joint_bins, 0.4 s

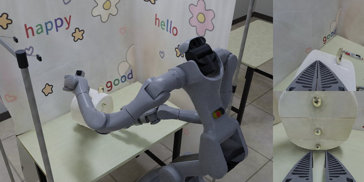R joints -68 9 -42 -101 -8 -34 -21, 460 175 57, 79 30 -53, 36 -93 0, 41. L joints 29 55 9 -103 -27 52 -51, 621 242 251, 52 -55 -66, -73 -69 0, 0. Camera -794 1015 1332, 63 -53 -56, -64 -77 0

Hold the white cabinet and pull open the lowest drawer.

133 125 124 136 140 133 114 88 128 128 128 128 128 128 128 0
